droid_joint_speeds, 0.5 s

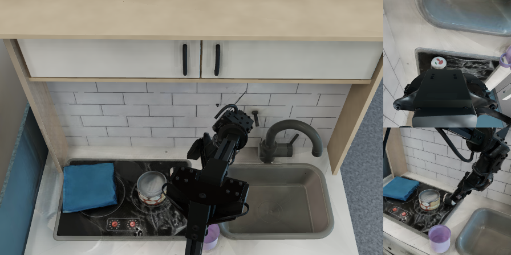R joints -16 24 5 31 77 52, 339 -21 136, -4 49 -87, -99 -15 -4, 49. Camera -182 -16 945, 61 1 -79, 2 -100 0

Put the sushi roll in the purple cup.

[0.02, 0.14, -0.11, 0.08, 0.02, 0.04, 0.00]
